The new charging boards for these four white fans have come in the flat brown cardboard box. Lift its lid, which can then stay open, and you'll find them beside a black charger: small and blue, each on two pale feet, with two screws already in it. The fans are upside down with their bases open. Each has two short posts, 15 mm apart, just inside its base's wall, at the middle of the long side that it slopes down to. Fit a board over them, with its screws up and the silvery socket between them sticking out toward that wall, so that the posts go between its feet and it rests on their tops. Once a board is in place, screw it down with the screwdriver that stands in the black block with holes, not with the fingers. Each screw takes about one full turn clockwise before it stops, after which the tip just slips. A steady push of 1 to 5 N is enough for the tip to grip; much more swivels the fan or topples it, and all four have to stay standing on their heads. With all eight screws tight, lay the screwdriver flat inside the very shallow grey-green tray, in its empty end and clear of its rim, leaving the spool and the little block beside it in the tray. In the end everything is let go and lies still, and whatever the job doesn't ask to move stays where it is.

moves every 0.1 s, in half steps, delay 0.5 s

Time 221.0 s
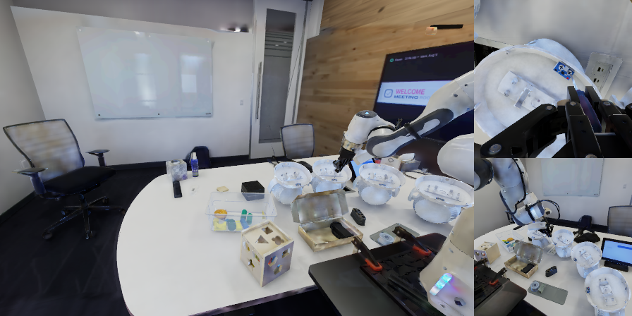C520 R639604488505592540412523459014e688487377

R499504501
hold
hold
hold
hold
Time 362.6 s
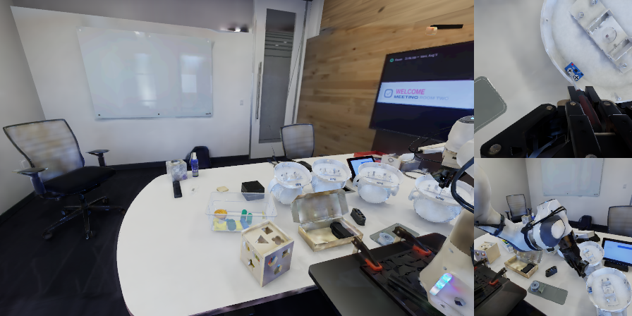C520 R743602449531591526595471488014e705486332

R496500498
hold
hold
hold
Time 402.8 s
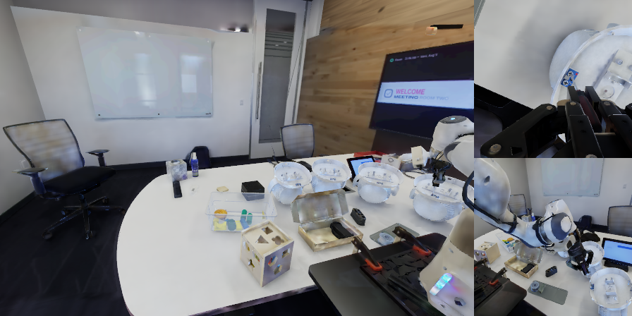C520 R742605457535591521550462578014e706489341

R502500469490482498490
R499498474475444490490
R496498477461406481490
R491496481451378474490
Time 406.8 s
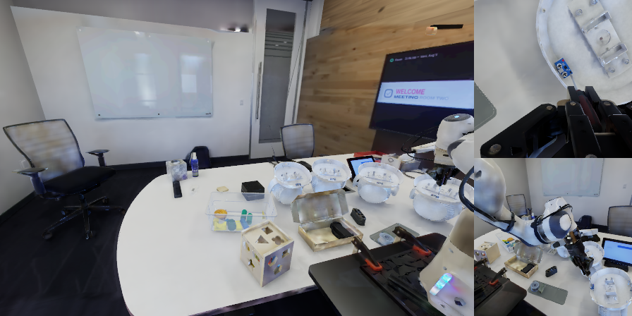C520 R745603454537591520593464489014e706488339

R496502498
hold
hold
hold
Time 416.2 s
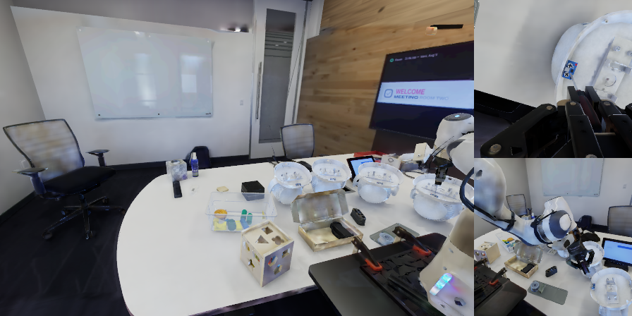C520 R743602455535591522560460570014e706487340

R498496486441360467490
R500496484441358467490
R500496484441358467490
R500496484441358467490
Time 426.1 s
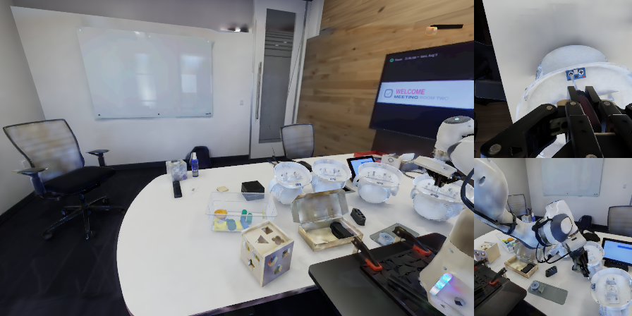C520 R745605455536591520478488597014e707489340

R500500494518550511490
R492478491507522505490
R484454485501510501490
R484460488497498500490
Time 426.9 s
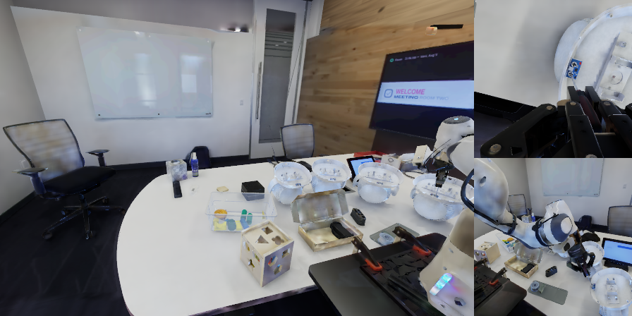C520 R745605455536591521564460566014e707489340

R490502485471444488490
R491502487456406480490
R491500487448382474490
R491500487456404480490
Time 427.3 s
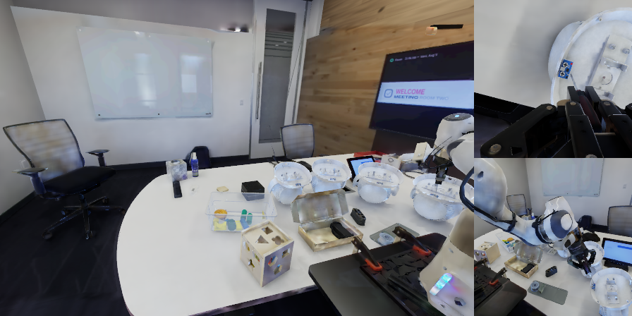C520 R745602457536591522560459568014e706489340

R491500487453396477490
R492498485448384474490
R492498485444374473490
R494498487456402480490
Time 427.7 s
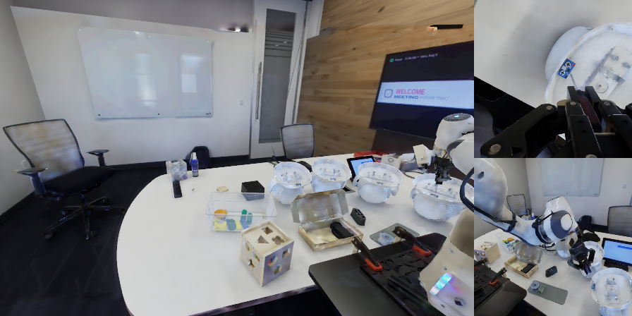C520 R745602456536591522537465586014e706489340

R494498487453396477490
R494498487452388476490
R494498487460410482490
R494498487474444489490
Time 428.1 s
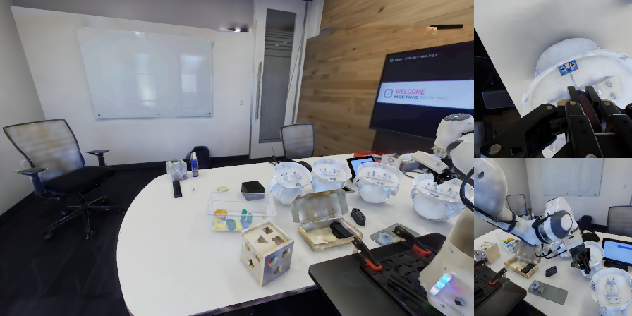C520 R744602456536591522481484597014e706489340

R494498487485472495490
R495498488490486498490
R495496488492492499490
R495496488493494501490
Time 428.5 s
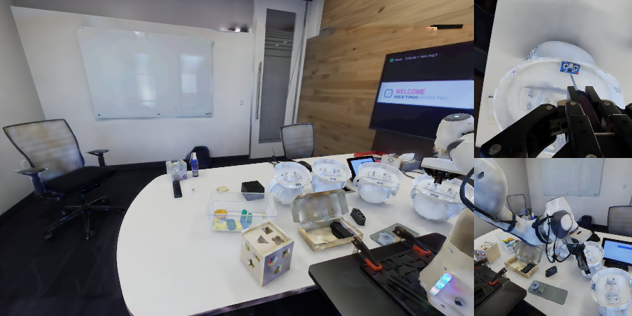C520 R744602456536591521434509574014e706489340

R495496488493496501490
R494496490
R493496493
R495496494
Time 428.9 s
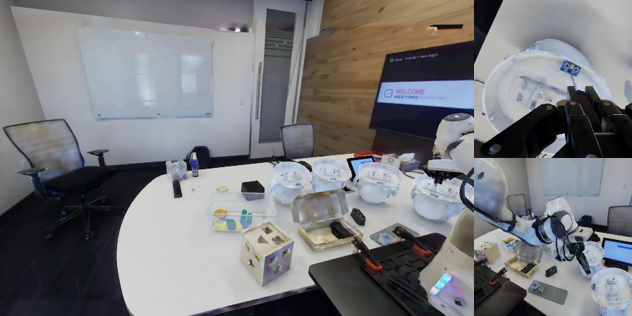C520 R744603456536591521423516562014e706489340

R496498496
R499498496
hold
hold
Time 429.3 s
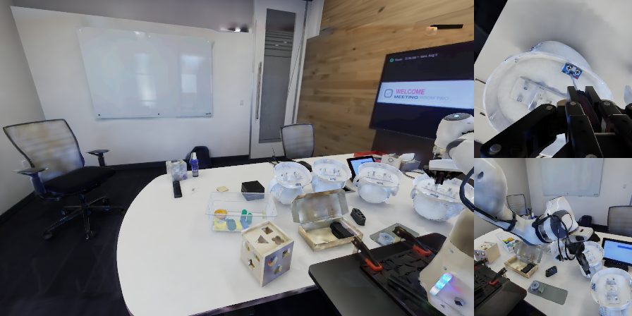C520 R744602455536591520422518559014e706489340

hold
hold
R489486494496492496490
R481474488491482492490
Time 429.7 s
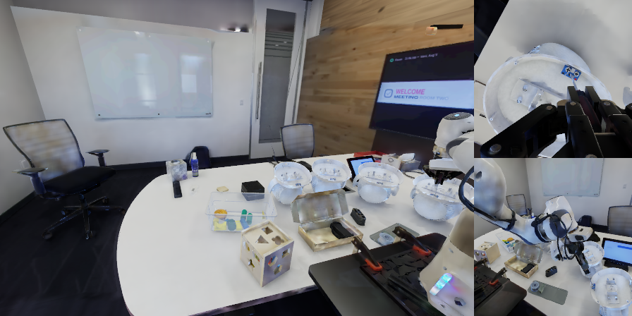C520 R743602455535592519421518559014e706488339

R469476480485472486490
R465482472480464483490
R462492467476460482490
R463496464474458480490
R464498465474456477490
R466498468474454477490
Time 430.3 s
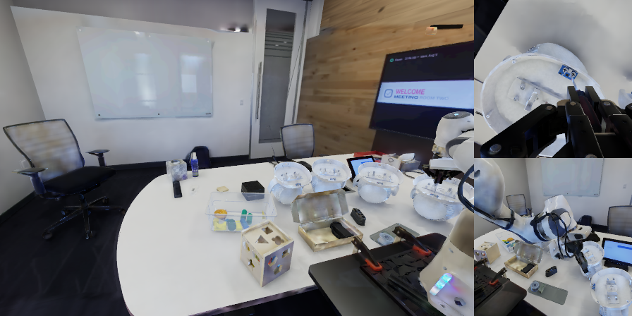C520 R741601454535592519418520553014e705487338

R468496470474454477490
R469496471474454477490
R470496473474454477490
R469496474474454477490
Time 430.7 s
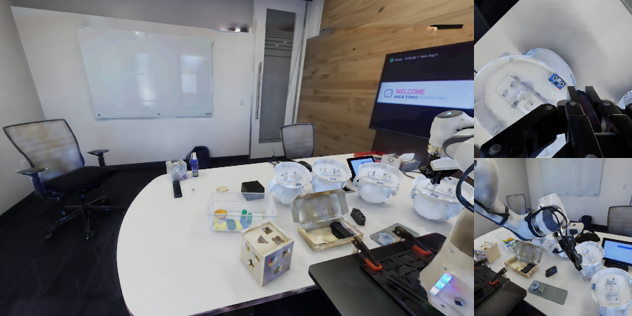C520 R734601451537591516411530535014e702483338

R470500476473454479490
R470504478473454479490
R473510484474454480490
R474514489474454480490
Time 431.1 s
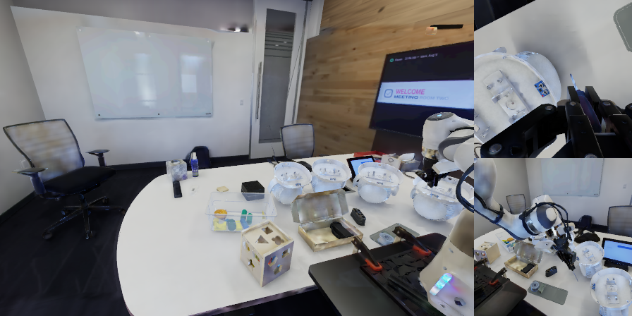C520 R728602446541590513409540509014e699479339

R475520493474454480490
R478524496473454481490
R483530499473456481490
R486534502473456481490
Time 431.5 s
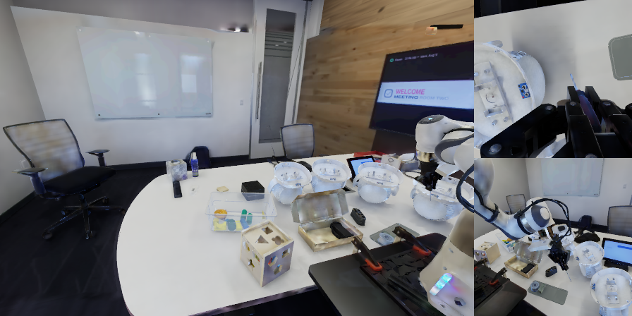C520 R721604441545589509414546479014e696476341

R487538506471456483490
R485540508471454486490
R487544512472454487490
R486550515471456488490
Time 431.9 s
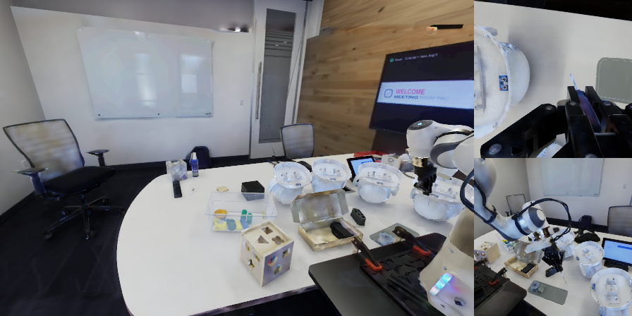C520 R716608438549587506423546456014e695476343

R486556515471456491490
R485560519471456491490
R489562523471456491490
R490562528469458492490
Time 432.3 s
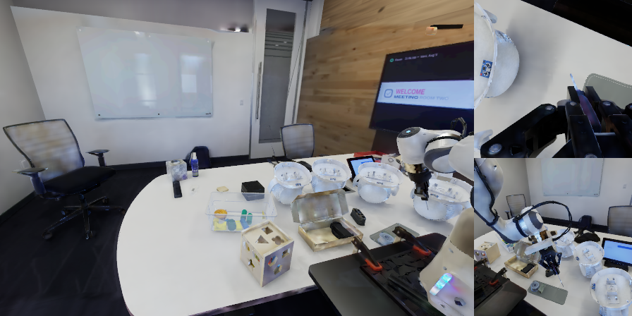C520 R714613436554584503438542434014e694477349

R491564529469458492490
R491566529468458494490
R491568529468458494490
R491568529469460495490
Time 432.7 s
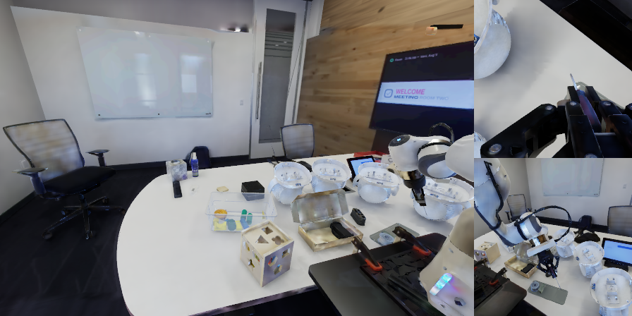C520 R711620434559581500459530414014e696480355

R494554529479470497490
R495552528487478498490
R498548525493484498490
R499546523496488498490
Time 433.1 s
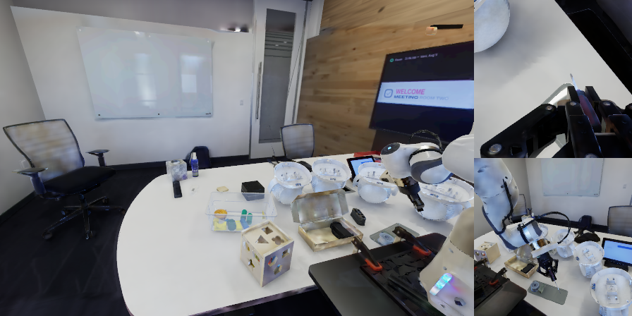C520 R710626434562579498476516404014e697485361

R496544522497490500490
R496542522497490500490
R496540525499492499490
R497540524499492499490
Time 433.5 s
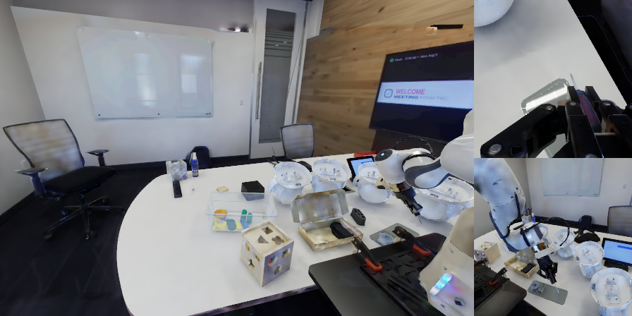C520 R709632434563577496490504401014e698490366

R494540524500492500490
R496534522500492500490
R497528521503494500490
R497524521503494500490
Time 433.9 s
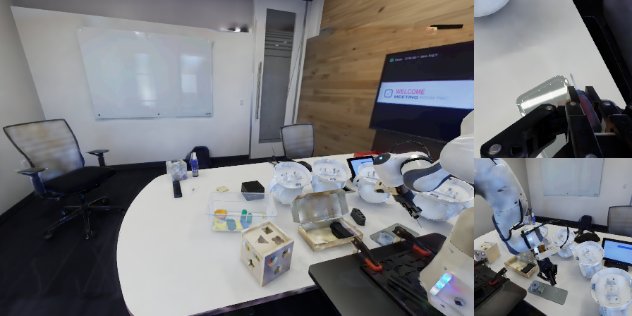C520 R709636434564577496493500400014e699493368

R497520521
R497520521
R497520521
R497518518
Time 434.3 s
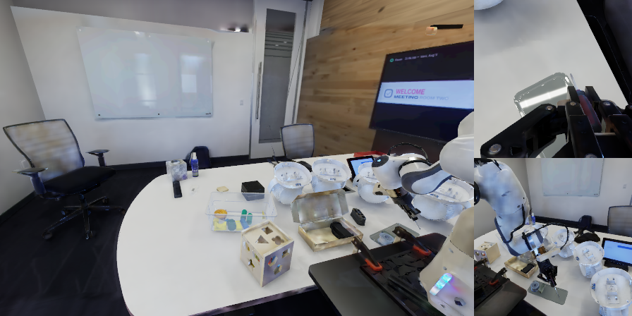C520 R709638434564577496495498400014e700495370

R496514514
R497508508
R498504504
hold
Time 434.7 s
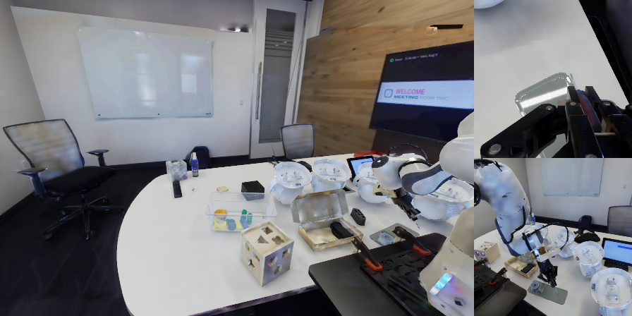C520 R709639435564576496496498400014e700496370

hold
hold
hold
hold
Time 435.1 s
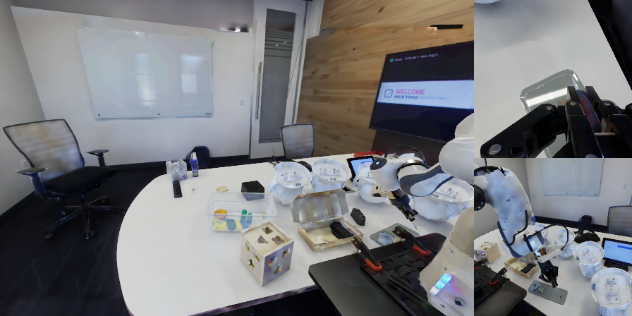C520 R708641437564577498498499400014e701498372

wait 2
R499496499
R500496497
R500496497
R504512499
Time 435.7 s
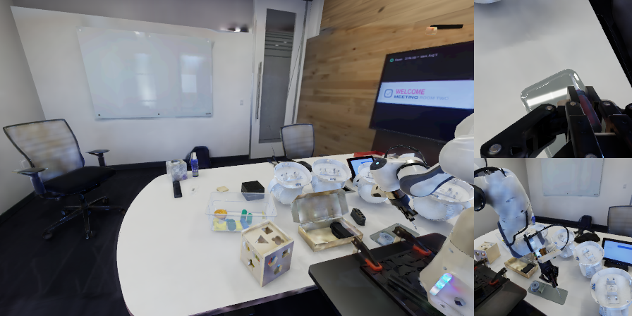C520 R708642437564577498498499400014e701498372

R506528500501498499490
R504540502
R500548503
R494548505
R494544508
R487540509
R481538509
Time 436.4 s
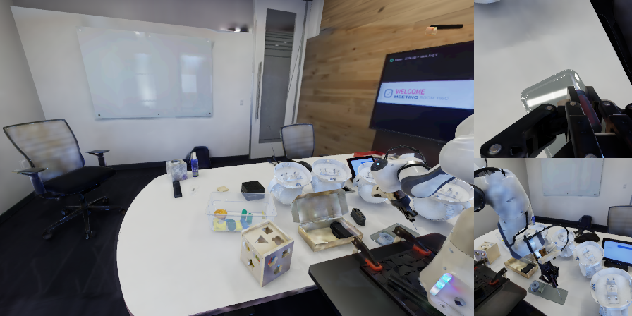C520 R709643437564576499498500400014e701499372

R475540508
R471542507
R470548505
R467556505
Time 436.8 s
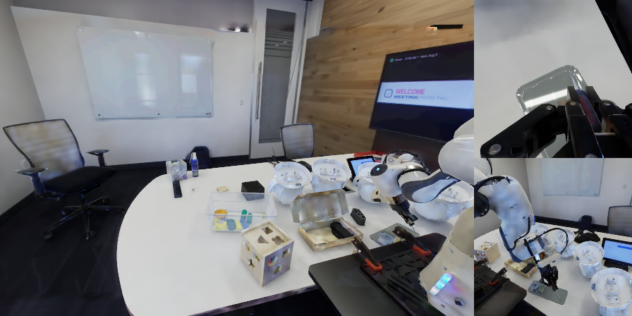C520 R709648436565576500499501400014e701502374

R471552504
R474554504
R479552503
R481550503
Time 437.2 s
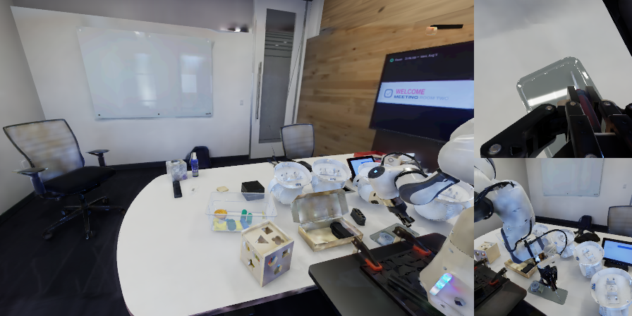C520 R707650437565576500499501400014e701504376

R486544502
R489544502
R490542501
R490542501
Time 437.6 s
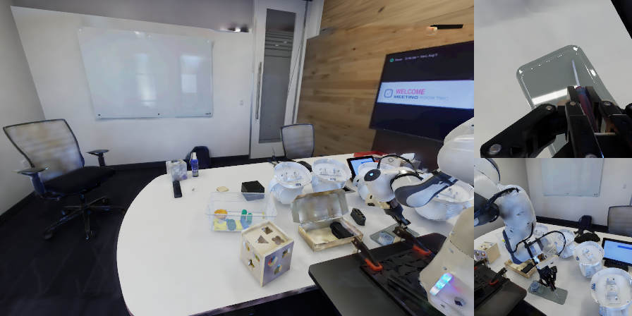C520 R704654437565576501499501400014e701507378

R492538499
R494536500
R496530498
R497526500
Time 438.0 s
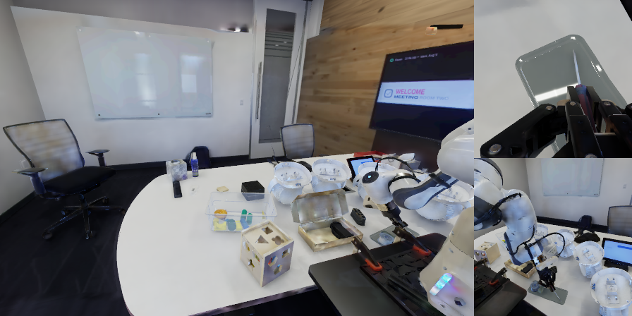C520 R702657437564577501499502400014e701510380

R497522500
R499520499
R499520499
R497520497
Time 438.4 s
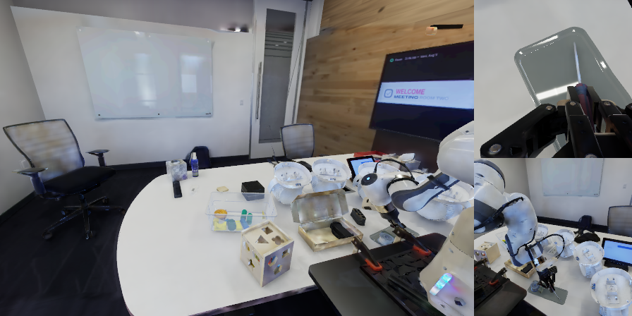C520 R701659438564577501499502400014e701512381

R497518497
R496514498
R497510497
R499504499
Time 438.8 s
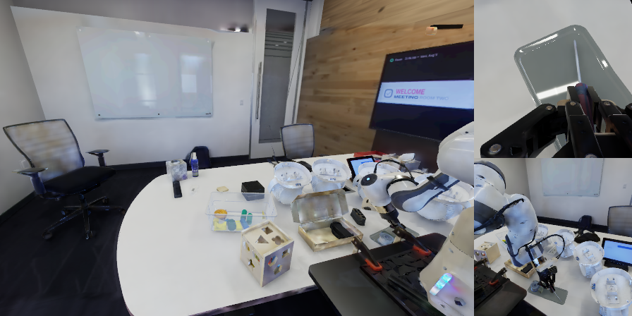C520 R701660438564577501499502400014e701513381

hold
hold
R500496497
R500496497
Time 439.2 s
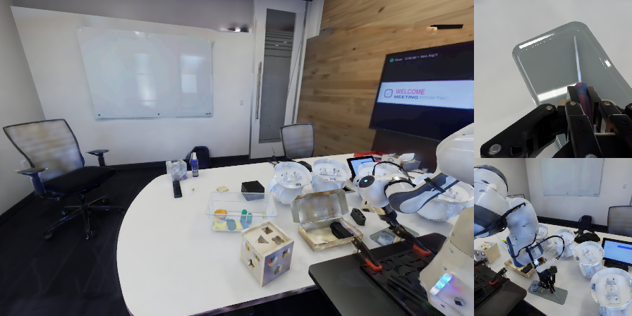C520 R701662438565576500499500400014e701515382

R500496497
R500496497
R500496497
R500496497
R500496497
R500496497499498501514
R500496497499498501513
R499496499499498501513
hold
R497496503
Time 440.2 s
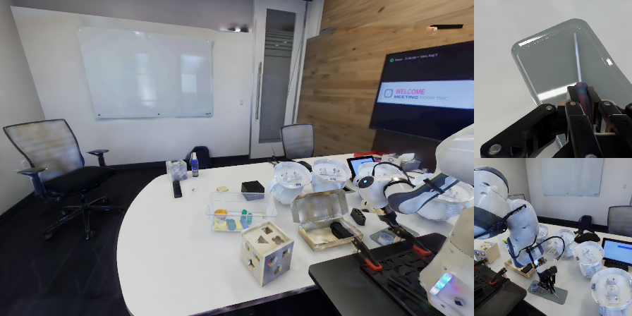C520 R701663438565576499498500400014e701516382

R498496504
R498496504
R498496504
R498496504
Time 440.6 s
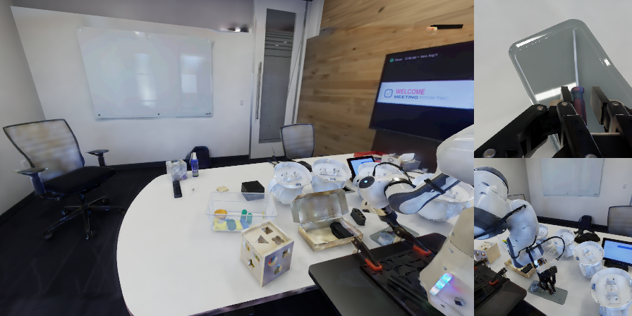C520 R701663437564576499498500400027e702516382

R500496503
R501496501
R503496500
hold
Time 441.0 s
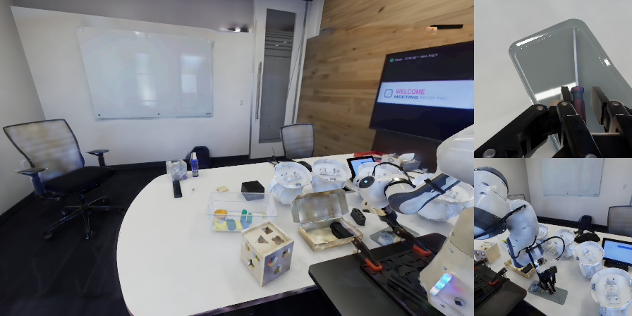C520 R701663437564577499499500400027e702516382

hold
hold
hold
R501480499
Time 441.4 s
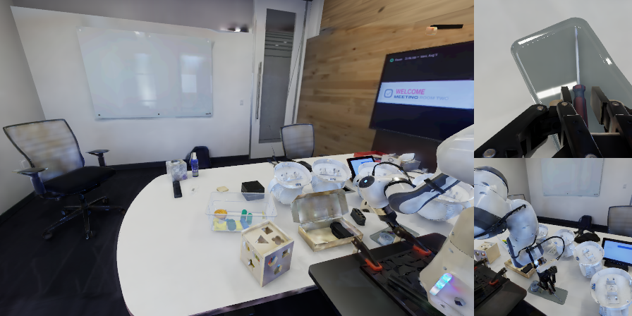C520 R700663437564577499499500400027e702516381

R501460499
R503430500501504510500
R507406502503508519500
R515388502504510531500
R523380501505512539500
R528380499505514541500
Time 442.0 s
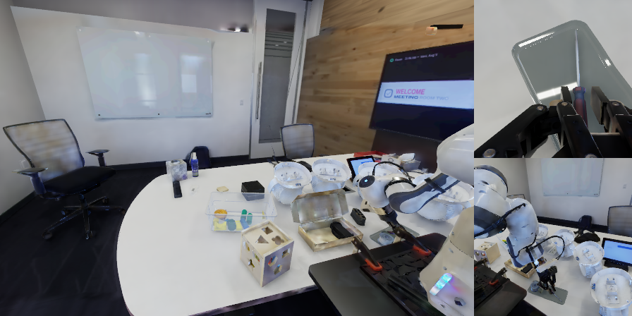C520 R701662438564577499499500400027e702514381

R531382499504516544500
R530388503503516543500
R529390509502516544500
R529392512502516544500
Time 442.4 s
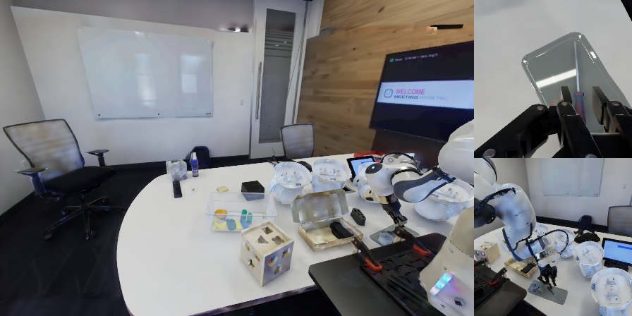C520 R701650439555584498495501400027e703505373

R530394516500516545500
R525428516501512531500
R516460512500506518500
R505488506498502507500
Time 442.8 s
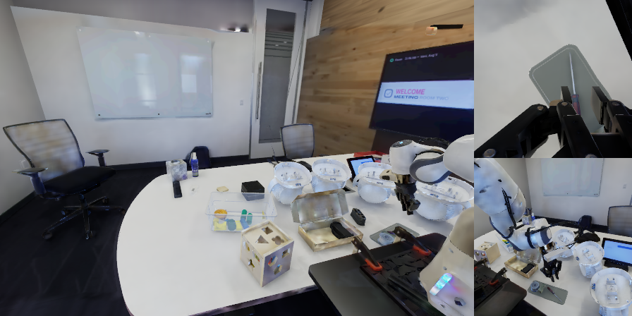C520 R706630440530595495485500401027e705492355

R497500505
R497502505
R498502504
R500502503
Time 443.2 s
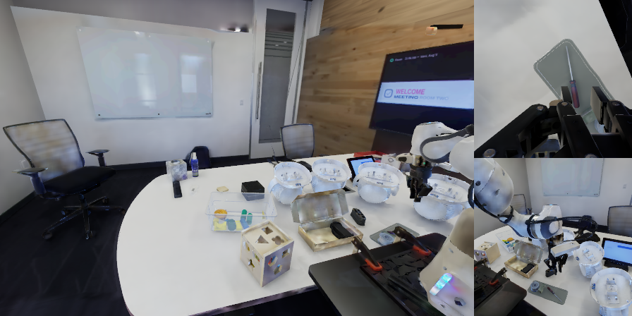C520 R710617441513599495478498402027e705488346

R503502503
R504502504
R504502504
R503502503
